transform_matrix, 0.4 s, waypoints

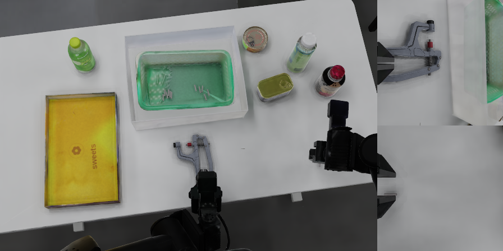R 399 -362 49, 12 -1 -99, -19 -98 -1, 26. L 374 -35 24, 77 -2 -64, -3 -100 0, 3. Camera 144 24 1368, 27 -2 -96, -7 -100 0
right matrix: 0.975 -0.190 0.117 0.399 -0.190 -0.982 -0.012 -0.362 0.118 -0.010 -0.993 0.049; gripper: 0.026
left matrix: 0.640 -0.030 0.768 0.374 -0.022 -1.000 -0.020 -0.035 0.768 -0.004 -0.640 0.024; gripper: 0.003

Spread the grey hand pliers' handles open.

right matrix: 0.972 -0.212 0.098 0.392 -0.211 -0.977 -0.018 -0.371 0.100 -0.003 -0.995 0.045
left matrix: 0.640 -0.032 0.768 0.374 -0.023 -0.999 -0.023 -0.035 0.768 -0.003 -0.640 0.024; gripper: 0.002
